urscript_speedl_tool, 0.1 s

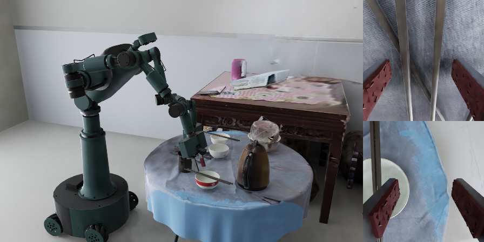R 83 722 1382, 29 94 -20, -58 0 -81, 45. L 64 853 1845, 0 100 1, -53 1 -85, 51. Camera 880, 0 34 94, 100 0 0

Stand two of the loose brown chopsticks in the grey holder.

speedl(in_tool([0.000, 0.000, 0.000, 0.00, 0.00, 0.00]), a=5) # right
rq_move(120) # right
speedl(in_tool([-0.009, 0.009, 0.013, -0.03, 0.02, 0.08]), a=5) # left
rq_move(103) # left
